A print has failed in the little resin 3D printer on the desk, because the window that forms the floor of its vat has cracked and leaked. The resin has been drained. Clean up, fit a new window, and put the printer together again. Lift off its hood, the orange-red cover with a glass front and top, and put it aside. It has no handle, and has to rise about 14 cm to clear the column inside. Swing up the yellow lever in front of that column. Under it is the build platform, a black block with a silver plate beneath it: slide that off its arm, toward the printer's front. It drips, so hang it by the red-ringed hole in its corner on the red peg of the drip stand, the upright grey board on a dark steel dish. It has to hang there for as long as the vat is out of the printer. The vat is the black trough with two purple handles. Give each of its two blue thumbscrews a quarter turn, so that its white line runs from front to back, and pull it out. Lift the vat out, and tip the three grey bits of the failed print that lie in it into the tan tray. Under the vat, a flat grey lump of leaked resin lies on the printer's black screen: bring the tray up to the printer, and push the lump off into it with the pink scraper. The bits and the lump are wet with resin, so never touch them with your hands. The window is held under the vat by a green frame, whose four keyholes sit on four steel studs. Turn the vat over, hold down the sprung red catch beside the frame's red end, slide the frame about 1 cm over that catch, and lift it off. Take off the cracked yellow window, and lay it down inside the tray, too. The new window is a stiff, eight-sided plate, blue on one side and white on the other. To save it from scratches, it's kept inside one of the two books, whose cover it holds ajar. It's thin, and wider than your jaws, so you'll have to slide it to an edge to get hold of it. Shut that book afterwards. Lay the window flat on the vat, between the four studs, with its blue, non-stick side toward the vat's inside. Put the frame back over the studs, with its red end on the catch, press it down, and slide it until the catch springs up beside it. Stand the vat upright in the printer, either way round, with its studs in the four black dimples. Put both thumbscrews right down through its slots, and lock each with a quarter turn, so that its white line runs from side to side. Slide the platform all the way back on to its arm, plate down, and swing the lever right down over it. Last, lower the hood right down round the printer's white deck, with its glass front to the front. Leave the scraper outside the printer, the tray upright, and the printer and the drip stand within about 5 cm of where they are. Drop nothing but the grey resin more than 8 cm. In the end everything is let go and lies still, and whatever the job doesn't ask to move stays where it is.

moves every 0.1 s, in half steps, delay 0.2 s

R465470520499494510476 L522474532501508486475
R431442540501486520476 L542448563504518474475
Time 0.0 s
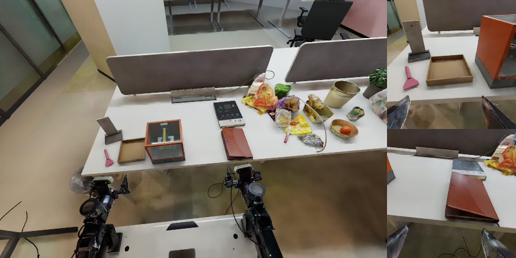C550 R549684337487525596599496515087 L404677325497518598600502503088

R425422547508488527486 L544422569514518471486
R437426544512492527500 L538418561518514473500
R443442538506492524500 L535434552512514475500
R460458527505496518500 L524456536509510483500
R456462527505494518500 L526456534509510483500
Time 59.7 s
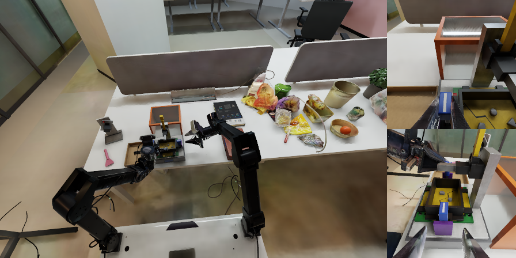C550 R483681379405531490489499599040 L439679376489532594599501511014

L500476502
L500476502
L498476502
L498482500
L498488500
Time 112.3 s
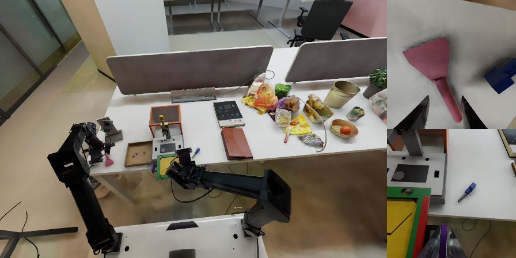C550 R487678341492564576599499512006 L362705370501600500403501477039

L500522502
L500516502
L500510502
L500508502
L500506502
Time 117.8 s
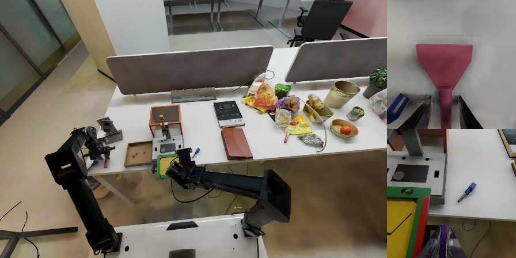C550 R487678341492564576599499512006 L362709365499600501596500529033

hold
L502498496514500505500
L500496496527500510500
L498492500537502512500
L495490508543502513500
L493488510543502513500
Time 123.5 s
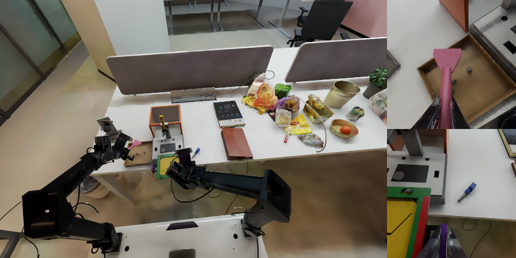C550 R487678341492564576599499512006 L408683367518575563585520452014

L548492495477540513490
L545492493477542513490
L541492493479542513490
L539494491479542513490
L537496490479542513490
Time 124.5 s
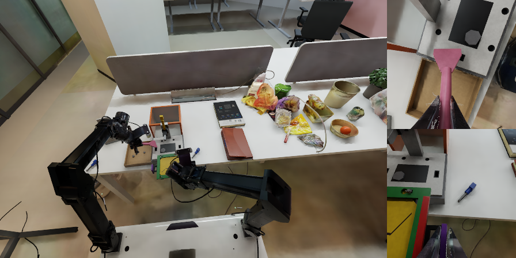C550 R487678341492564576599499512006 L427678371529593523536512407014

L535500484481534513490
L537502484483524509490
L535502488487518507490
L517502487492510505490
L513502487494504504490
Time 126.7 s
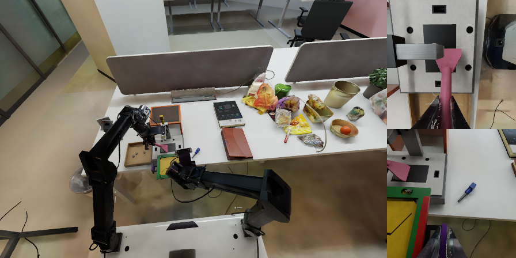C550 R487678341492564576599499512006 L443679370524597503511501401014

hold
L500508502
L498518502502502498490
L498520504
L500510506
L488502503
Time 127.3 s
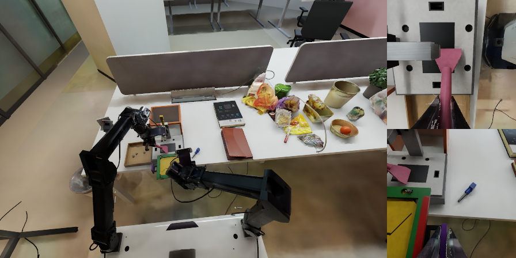C550 R487678341492564576599499512006 L443682369524597502510500401014

L476502500
L460502499
L450500497
L448500497
L450500497
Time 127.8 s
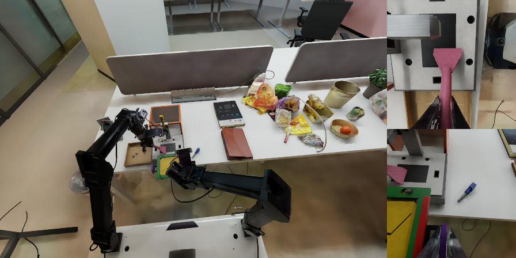C550 R487678341492564576599499512006 L437682369525597503511501401014

L452500495
L452498495
L452498495
L454498495
L470498494
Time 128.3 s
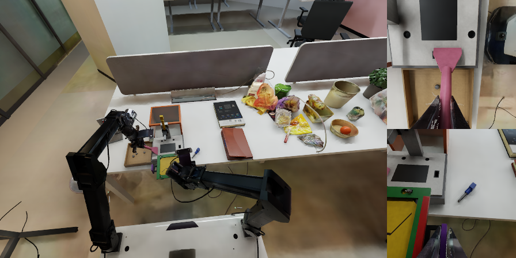C550 R487678341492564576599499512006 L425682369525597504511501401014

L478498495
L478496495
L484496495
L482478495
L482460495
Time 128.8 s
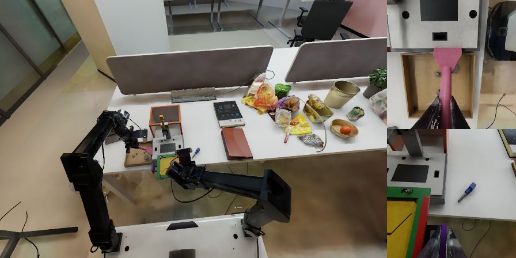C550 R487678341492564576599499512006 L418682368524597504511501401014

L490468495
L496490494
L502500496
hold
hold
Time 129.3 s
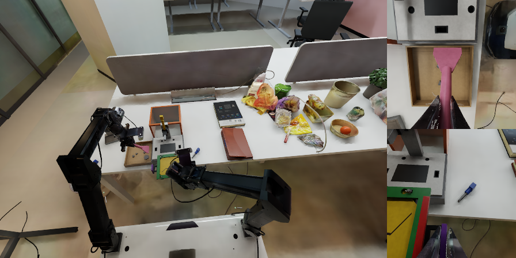C550 R487678341492564576599499512006 L416677368524597504511502401014

hold
hold
hold
hold
hold
hold
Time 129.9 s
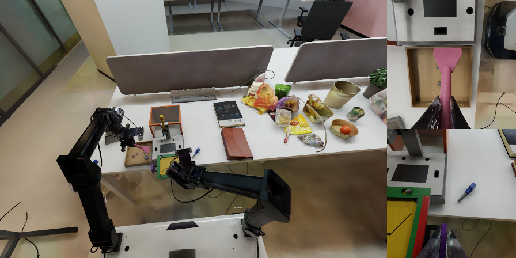C550 R487678341492564576599499512006 L416677367525597504510502401014

L482502499507488492490
L464504498513474485490
L450500501519464481490
L451494507521464481490
L457496507521464479490
L457498507521464479490
L455496507521464479490
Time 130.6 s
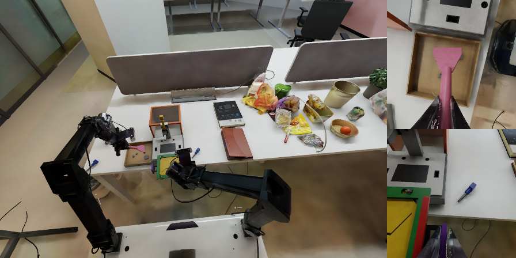C550 R487678341492564576599499512006 L406679365535591521534508406014

L453494509521464479490
L453496507521462479490
L453498507522462477490
L453500507522464477490
L453502507521464479490
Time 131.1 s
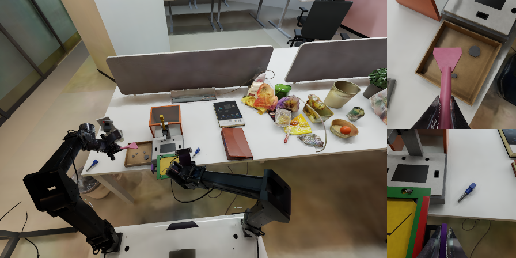C550 R487678341492564576599499512006 L395680365540581544561512422014

L453510507523464479490
L451516509523464479490
L449526509523464479490
L447534509523464479490
L451542509523466481490
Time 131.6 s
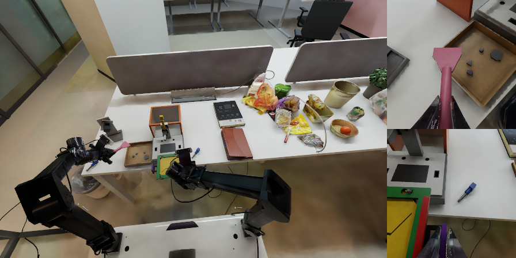C550 R487678341492564576599499512006 L384687364536567565583509445014

L453546511521468483490
L463536510517476489490
L469528510515482491490
L477524509514486493490
L482526505510486495490
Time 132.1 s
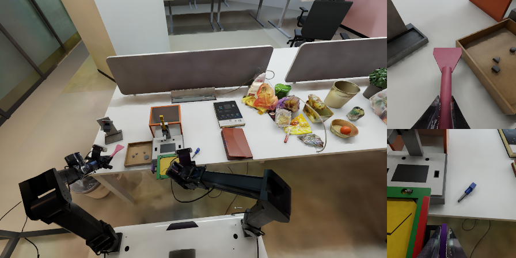C550 R487678341492564576599499512006 L375699364528555579594503465014

L484518505510488497490
L484512507508492499490
L488510505506494500490
L492510503
L496512504
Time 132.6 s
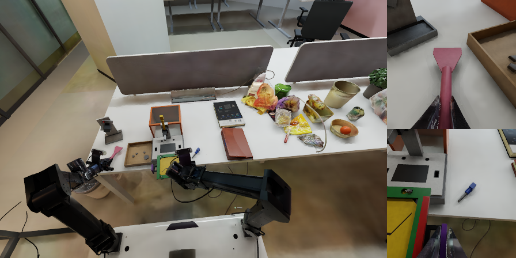C550 R487678341492564576599499512006 L372705364524551583596500472014

L496512504
L496510502
L496506502
L496502502
L496498504
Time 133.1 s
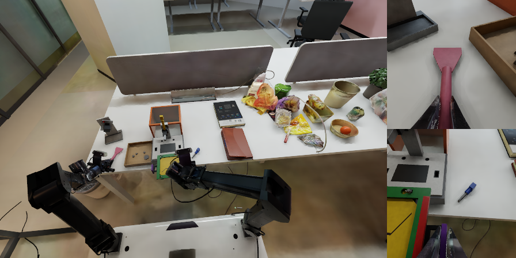C550 R487678341492564576599499512006 L372708364524551583596500472014

L496498502
L496498502
hold
hold
hold
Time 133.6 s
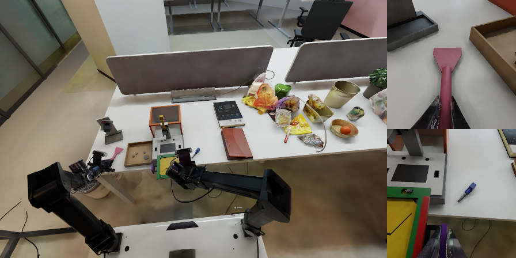C550 R487678341492564576599499512006 L372708364524550583596501472014

hold
hold
R498504496 L498502500500500500533
R495510492 L498502500500500500533
R487516509 L499472492500500500525
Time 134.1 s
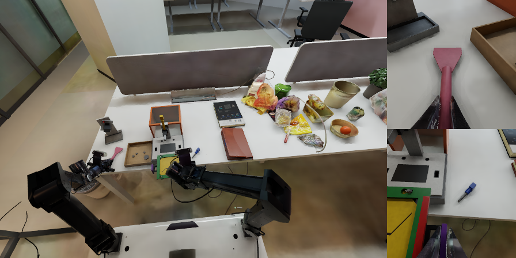C550 R487678341492564576599499512006 L372708365523550584596501473020

R486518533500502502495 L499442484500500500506
R488512535 L501442484
R481506549 L527458488494496498500
R474510560 L551466491490492497500
R475512569 L554464496488490499500
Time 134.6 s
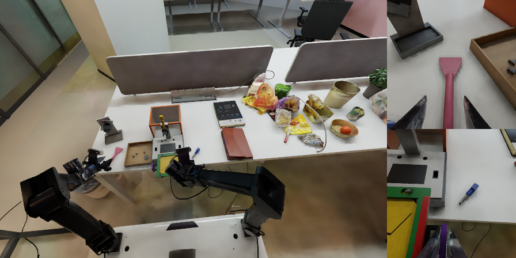C550 R484682346493564576599499511006 L372699362521550584597502475045

R478508567 L556470498486486499500
R478506567 L562476498484484499500
R478504567500496504495 L568476498482482497500
R483502545 L542486497486486497500
R485502541 L540486497488484499500
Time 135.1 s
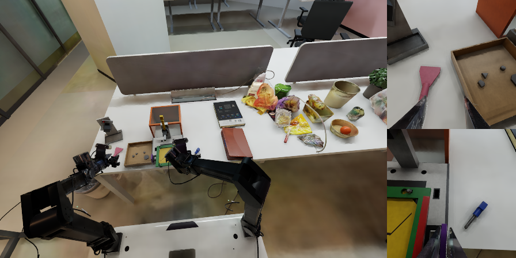C550 R481685363493565576600499510006 L388690362514558580599500483045

R483502547 L550478499486484501500
R484502557 L566466502486484501500
R487498539 L540478499490486499500
R489500519 L538484495488484499500
R487504507500496504495 L550478497486482501500
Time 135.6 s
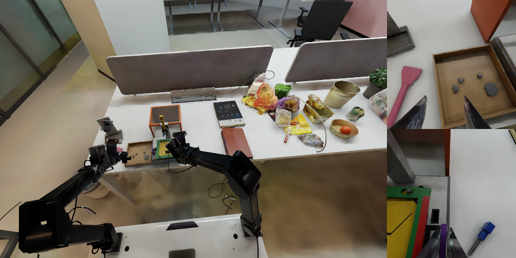C550 R480687373494565576600499509006 L401685363507565576600499492045

R490506505 L562468500486484501500
R492504505 L540478499490486499500
R494504504 L530486496490486501500
R494506502 L528488496490486501500
R494506502 L530486498492490501500
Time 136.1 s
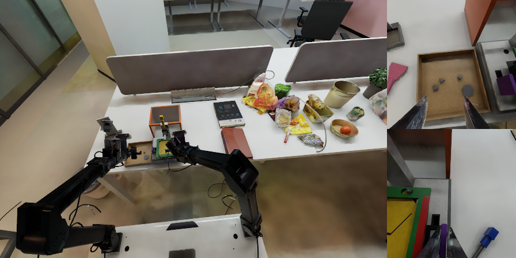C550 R479688374493565576599499510006 L412680363499571570600499502045

R494506502 L520490497492490501500
R494504502 L516492497492492501500
R494504502 L512492497494492502500
R494504502 L510494497496494502500
R494504500 L508494499496494502500
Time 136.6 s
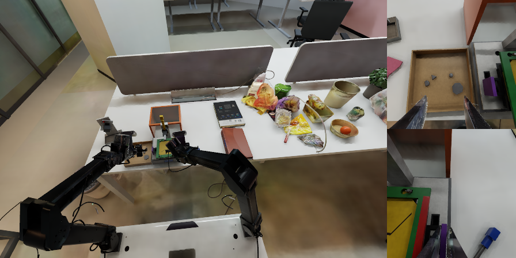C550 R479689374493565576599499510006 L419677363496575566600499507045

R494504500 L510494499496494502500
R494502500 L510492499496494502500
R494502500 L506494498
R494502500
R494502500 L496498500
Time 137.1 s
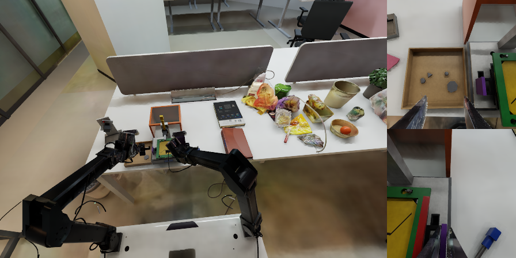C550 R479690374493564576599500510006 L422676363494576564600499510045

R494502500 L496498500
R496500500 L496498500
hold
hold
hold
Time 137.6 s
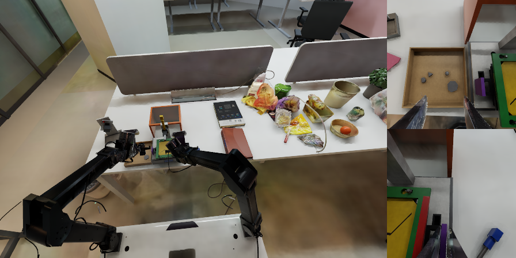C550 R478690374491564576599500511006 L421676363493577564599500511045

hold
R500502500498498500519
R500502500498498500519
R502502498500500500513
R504504496
R502504496
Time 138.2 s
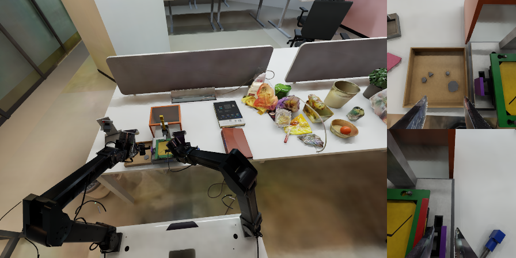C550 R477690375490564576599502511023 L421676363493577564599500511045

R502504496
R506482476
R507460454498498498500
R506462464
R511466487502488500500
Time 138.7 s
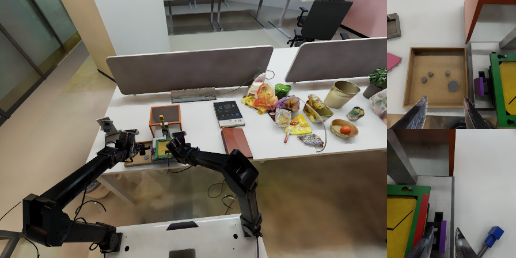C550 R477687370489565575599502513023 L421676363493577564599500511045

R514470495502474498500
R506464502506464500500 L530502506
R497466508508460503500 L559504512
R495480508504468500500 L557506510
R495484508504470502500 L551506509
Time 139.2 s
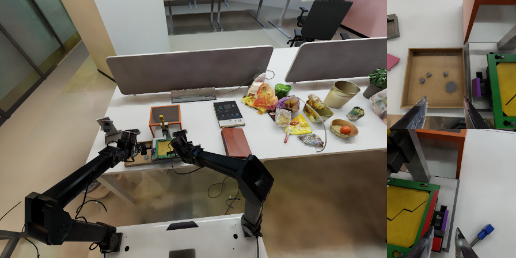C550 R479679368474564572595503532023 L427676364493577564600501510045

R498484506504466502500 L557506514
R498486506504472502500 L553504512
R496488506506472502500 L548504509
R496492504506472502500 L544504509
R498490506506474502500 L546504509
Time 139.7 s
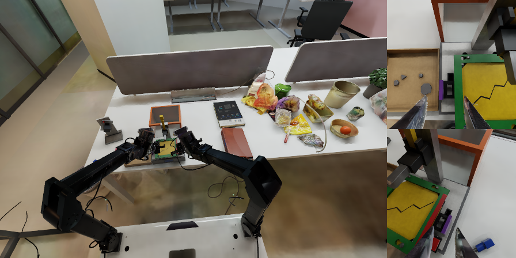C550 R479678369458563565585503552023 L440677367493577564600501510045

R498488506504480502500 L534504506
R496492504504472502500 L514502503
R496494506506462502500
R497496508508456503500 L496500500
R495500508508454505500
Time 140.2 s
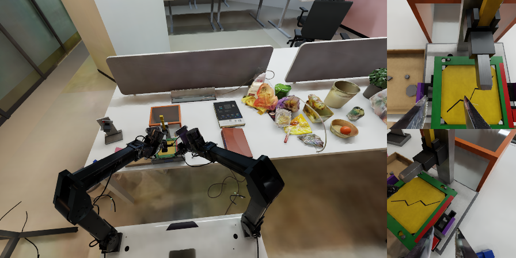C550 R479677370444562555572504569023 L448678368493577564599501510045

R494504504506452504500
R494504504506452504500
R496504502506452502500
R498508500504452502500
R498508498504452502500
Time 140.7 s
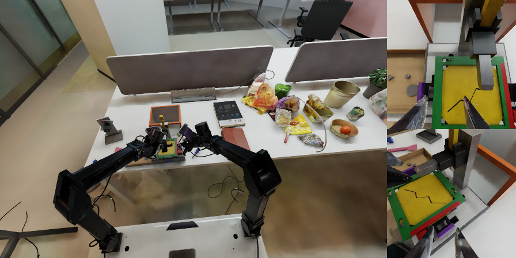C550 R479678372426558535544503590023 L447678368493577564599501510045

R500510496504452502500
R500510494504452502500
R500510494504452504500
R502510494502452504500
R505510492502452504500
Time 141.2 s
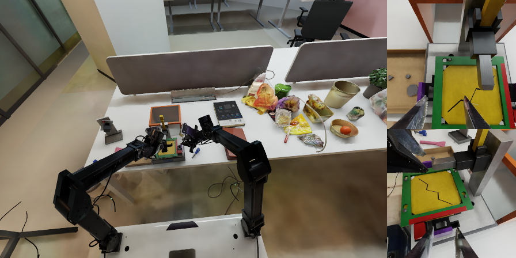C550 R479680373418556509510500599023 L447678368493577564599501511045

R503506488500468504500
R503502486498484504500
R501496492498494504500
R498494496
R498498496
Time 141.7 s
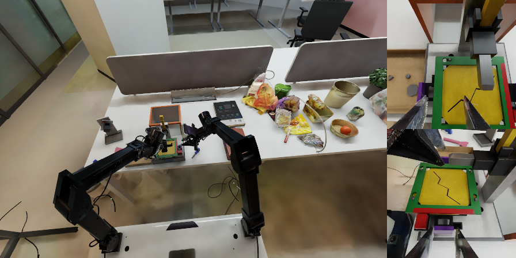C550 R479681373417556493490498600023 L447678368493577564599501511045

R500498496
hold
hold
hold
hold
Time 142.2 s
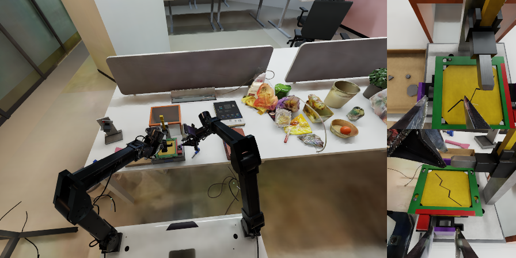C550 R479681372417555491489500599023 L447678368493577564599501511045

hold
R500500500500500500540 L496514506
R500500500500500500540 L493528512
R490508497500500500527 L493538514
R482516497500500500508 L495536514500504500500
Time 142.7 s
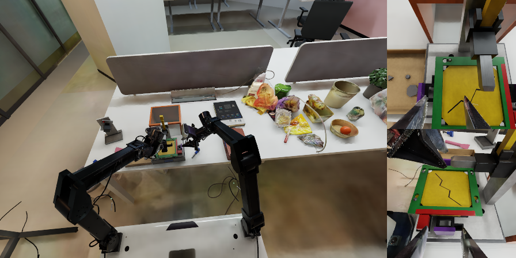C550 R479681372417554491489500599057 L446680369492577564599501511045

R484514497 L501522510
R486516497 L504518504
R488516499 L506518500
R488516499 L504516500
R492516501 L504510500
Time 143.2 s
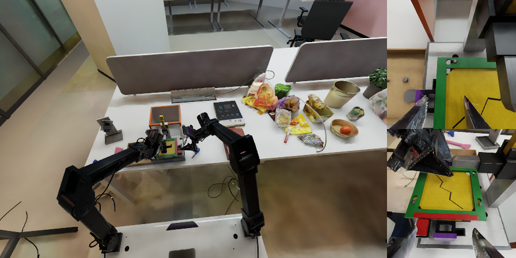C550 R476684372416554491488499599064 L445686370492576564599501511045

R498518504 L506504500
R500518502 L506504500
R500518502 L504504500
R500518502 L504504500
R500518502 L504502498
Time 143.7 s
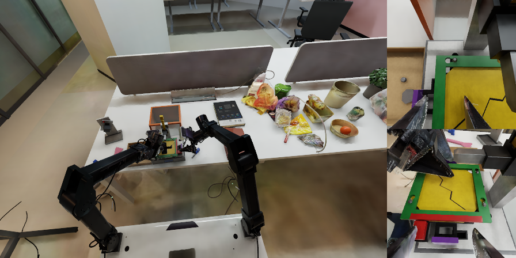C550 R475687371416554490488500599064 L445687371492576564599501511045

R500514502
R500510502
R500508502
R500508502
R500508502
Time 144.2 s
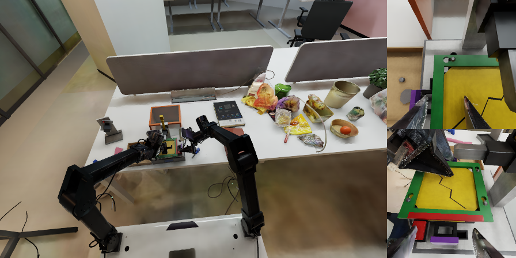C550 R475688372416553490488499599064 L446687370493577564599501510045

R500508502
R502508502
R502506502
R502506502
R502506502
R502506502
R502506502
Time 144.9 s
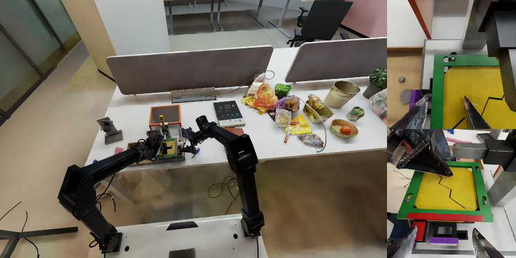C550 R475688372416553491489500599065 L446687370493577564599501510045

R502504500
R502504500
R502504500 L500500500500500500460
R502504500 L500500500502500500460
R502504500 L500500502502500500469
R502504500 L500498502500500498488
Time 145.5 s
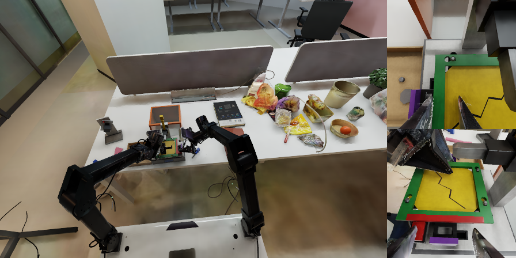C550 R475688372416553491489500599065 L445687370492576564599501510013

R502504500 L502498500500500498487
R502504500 L502498500500500498487
R502504500
R502504500
R502504500
R502504500
R502504500
R502504500
R502504500
R502504500
R502504500 L498500500
R502504500
R502504500
R502504500 L500498500
R502504500 L500496500
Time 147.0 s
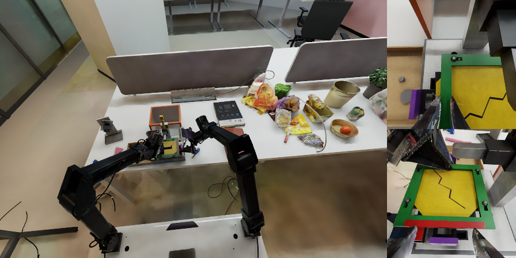C550 R475688372416553491489500599065 L445687370493577564599501510014

R502504500 L500496500
R502504500 L500494500
R502504500 L500492502
R502504500 L500490502
R502504500 L500488502
R502504500 L502482502
R502504500 L502476502
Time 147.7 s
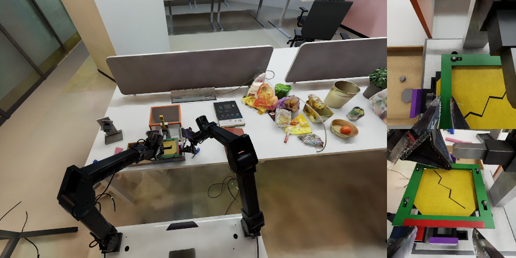C550 R475688372416553491489500599065 L445687370493577563599501510014

R502504500 L502480502
R502504500 L502486502
R502504500
R502504500 L494502502
R502504500 L494502502
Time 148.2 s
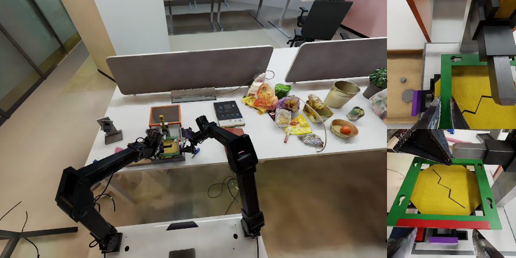C550 R475688372416553491489500599065 L446684370495577564600499509014

R502504500 L494500502
R502504500 L494502502
R502504500 L494502500
R502504500 L496502500
R502504500
R502504500
R502504500
R502504500
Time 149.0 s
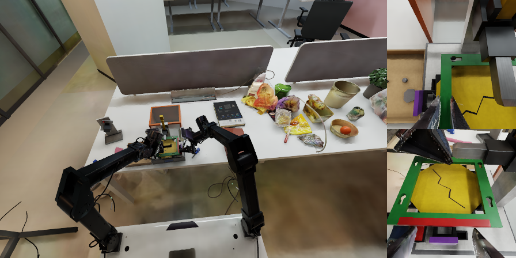C550 R475688372416553491489500599065 L446684370493576564599500510014

R502504500
R502504500
R502504500500500498485 L498492500
R502504500500500498485 L496482500
R522482503500502498491 L477484490
R542460509 L459488481
R540452499508506497500 L442494472
R519446481514506499500 L440496470
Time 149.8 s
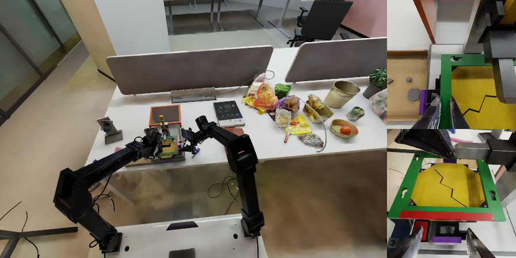C550 R478688372418557491490500599050 L441681369492576564599501511014

R493450478512500507500 L461494481
R482456475518502507500 L461488485
R480464465522508503500 L449486483502506498490
R476458468522508503500 L449486485
R474456476522506505500 L454478497
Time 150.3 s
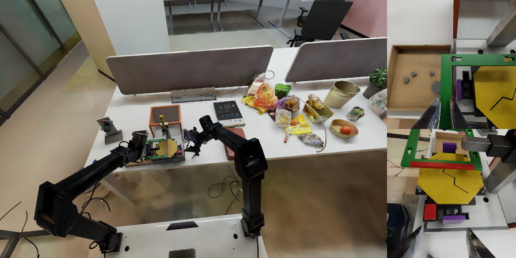C550 R481685367424564505496488599050 L427680363492577564599501512014

R479464477522508503500 L452468505
R478464470524508504500 L441458506
R474464472524508504500 L459444511
R474466476524508502500 L475436516498506500490
R475468478524508502500 L485436519
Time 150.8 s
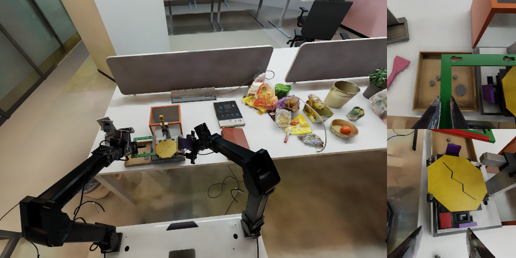C550 R479682361430567524503470595050 L413671365491576564599501512014

R475472480524508504500 L507446516
R475474482524508504500 L531450516
R473474484524508502500 L543446519
R477472490514502507500 L527468512
R475476488518504505500 L510492501
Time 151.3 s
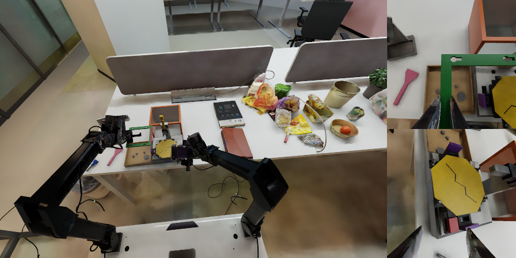C550 R476682356439567543508451587050 L416655371493576565600501510014

R471482484526510500500 L502506496
R465484482534512496500
R467484488536512498500
R466486494536514498500
R464490494536514496500
